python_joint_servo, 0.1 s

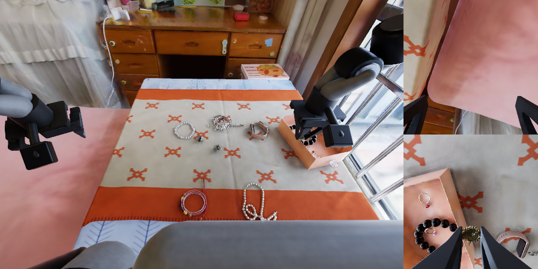R joints -81 67 -77 -106 -26 -56 -62, 390 -206 90, 0 -1 -100, 1 100 -1, 18. L joints 59 91 96 -111 14 -65 -99, 361 400 106, 23 10 -97, -43 90 -1, 89. Torso joints 455. Base. Camera 65 61 438, 69 -1 -73, -1 -100 0
right.servo_j([-1.418, 1.170, -1.344, -1.854, -0.460, -0.982, -1.079])
right.gripper.move(0.018)
left.servo_j([1.034, 1.582, 1.671, -1.932, 0.250, -1.140, -1.735])
left.gripper.move(0.089)
torso.move(0.455)
base.move(0.000, 0.000, 0.000)

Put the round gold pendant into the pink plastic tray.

right.servo_j([-1.396, 1.199, -1.311, -1.805, -0.514, -1.058, -1.028])
right.gripper.move(0.012)
